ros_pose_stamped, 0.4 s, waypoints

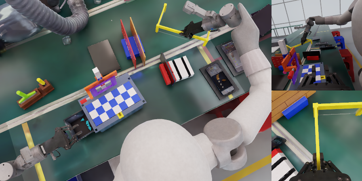R 516 -415 120, 43 45 -78, 72 -70 -1, 7. L 256 206 265, 12 -99 2, -99 -12 -9, 20. Camera 90 43 1037, 26 -12 -96, -42 -91 0
right_pose: {position: {x: 0.5165, y: -0.4154, z: 0.1201}, orientation: {x: -0.870, y: -0.366, z: -0.303, w: 0.133}}
right_gripper: {position: 0.0070}
left_pose: {position: {x: 0.2557, y: 0.2058, z: 0.2653}, orientation: {x: 0.501, y: -0.487, z: 0.555, w: 0.451}}
left_gripper: {position: 0.0203}

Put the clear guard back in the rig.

right_pose: {position: {x: 0.5189, y: -0.4163, z: 0.1311}, orientation: {x: -0.869, y: -0.367, z: -0.307, w: 0.129}}
right_gripper: {position: 0.0000}
left_pose: {position: {x: 0.2559, y: 0.2060, z: 0.2651}, orientation: {x: 0.500, y: -0.488, z: 0.556, w: 0.451}}
left_gripper: {position: 0.0214}
